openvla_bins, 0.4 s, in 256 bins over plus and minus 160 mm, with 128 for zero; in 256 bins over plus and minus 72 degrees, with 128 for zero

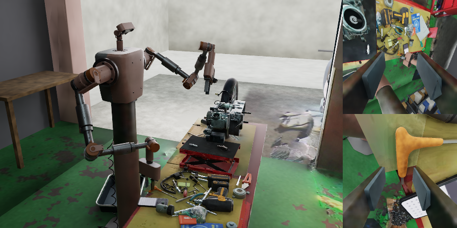R -127 423 1788, -2 94 35, 78 23 -58, 37. L 217 -141 1880, -16 96 -23, -26 -26 -93, 41. Camera 1049, 0 -94 -34

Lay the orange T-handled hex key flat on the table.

127 98 118 128 128 128 127 128 128 128 128 128 128 130
